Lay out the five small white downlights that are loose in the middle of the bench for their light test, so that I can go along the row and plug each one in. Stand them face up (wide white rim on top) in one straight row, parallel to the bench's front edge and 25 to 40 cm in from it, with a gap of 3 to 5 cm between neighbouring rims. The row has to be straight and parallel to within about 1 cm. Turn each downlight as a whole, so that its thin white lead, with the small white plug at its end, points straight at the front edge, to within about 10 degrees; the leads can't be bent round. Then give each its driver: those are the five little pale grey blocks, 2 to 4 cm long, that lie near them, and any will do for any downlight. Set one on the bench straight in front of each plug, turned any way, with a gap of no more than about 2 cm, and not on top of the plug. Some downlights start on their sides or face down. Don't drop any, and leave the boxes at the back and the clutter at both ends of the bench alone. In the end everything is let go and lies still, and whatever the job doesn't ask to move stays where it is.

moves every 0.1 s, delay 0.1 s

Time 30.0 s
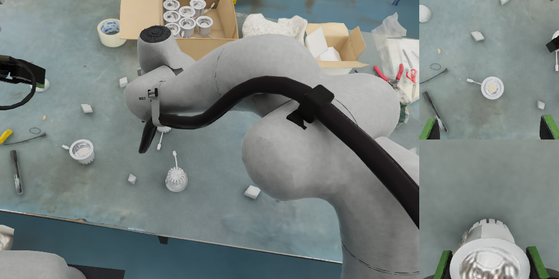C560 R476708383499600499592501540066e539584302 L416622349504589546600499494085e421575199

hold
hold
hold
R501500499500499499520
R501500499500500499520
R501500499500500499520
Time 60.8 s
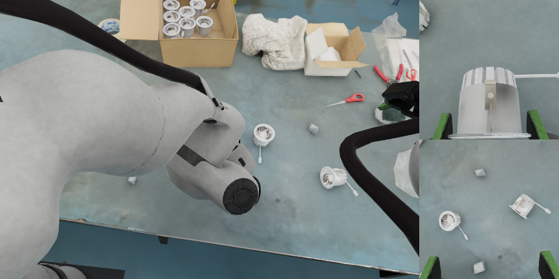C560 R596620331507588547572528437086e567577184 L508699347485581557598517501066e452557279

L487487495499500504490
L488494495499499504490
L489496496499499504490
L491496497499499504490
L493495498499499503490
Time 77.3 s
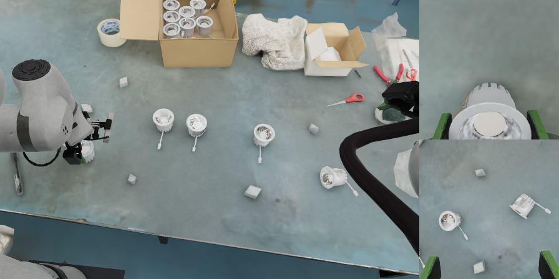C560 R596620331507588547572528437086e567577184 L420707355500600501505501400066e423553283

L497461495
L496472495
L496485493498497500490
L496494491498498501490
L496498491497498502490
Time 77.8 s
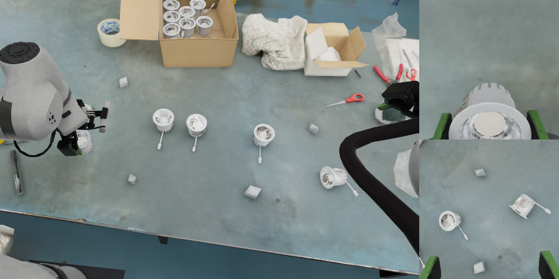C560 R596620331507588547572528437086e567577184 L421697356501600502505502400066e419550272

L496498492498498502490
L497497495
L498496497
L500497498
L501498499
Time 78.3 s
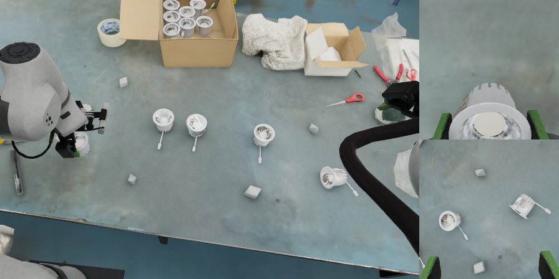C560 R596620331507588547572528437086e567577184 L419696354500600500507500400066e418550271

hold
hold
hold
hold
hold
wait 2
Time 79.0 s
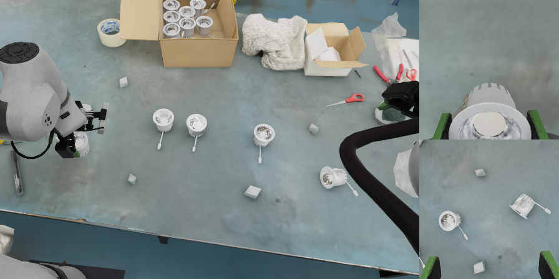C560 R596620331507588547572528437086e567577184 L420696354500600500507500400066e418550270

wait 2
L504501506500492500490
L508501512500484500490
L512501517500478500490
L514501521500475500490
L516502523499474499490
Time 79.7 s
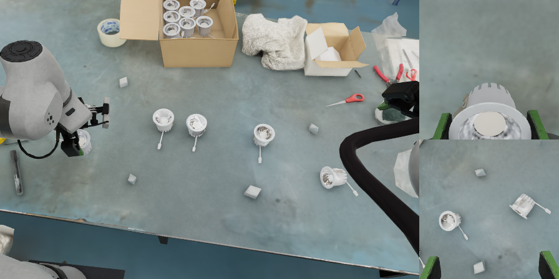C560 R596620331507588547572528437086e567577184 L421695355499600501521501402065e418550271

L518503523499473499490
L518504523499473499490
L518504523499472499490
L518504523498472499490
L518504523498472499490
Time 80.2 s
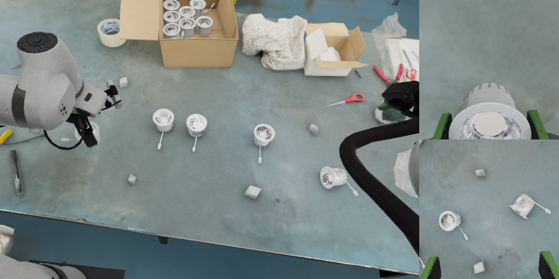C560 R596620331507588547572528437086e567577184 L427695362499600502553502415065e421551276

L519504523499472498490
L519504523499472498490
L519504522499472498490
L519504522499472499490
L519504523499472499490
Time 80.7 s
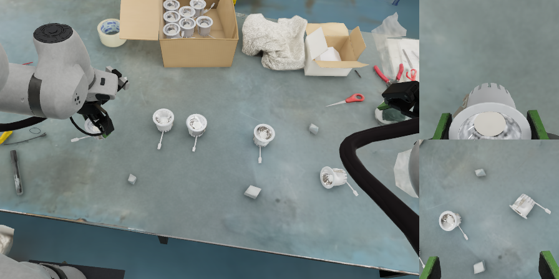C560 R596620331507588547572528437086e567577184 L432695368499600502578502438065e424552281

L520504523499472498490
L520504523499473498490
L520504523499473498490
L520504523499472498490
L520505523499472498490
